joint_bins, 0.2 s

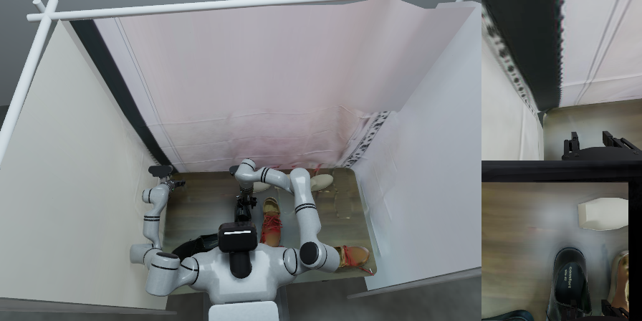R joints 82 97 -141 -60 -91 -82 237, 315 -48 138, -11 0 -99, 3 -100 0, 40. L joints -23 -105 80 91 150 78 -185, 470 280 152, 55 -9 -83, -15 -99 1, 42. Camera -141 -5 1459, 47 -2 -88, -8 -100 -2

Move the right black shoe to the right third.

122 133 124 133 124 135 124 159 128 128 128 128 128 128 128 159
